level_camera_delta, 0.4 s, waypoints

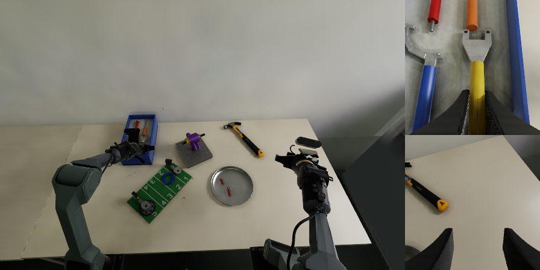R 349 630 414, 25 65 72, 94 1 -33, 47. L -308 809 600, -3 77 64, 100 0 5, 13. Camera 895, 0 77 64, 100 0 0

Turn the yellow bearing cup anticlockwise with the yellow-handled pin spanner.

R500500500500500500499 L499503498499499500487
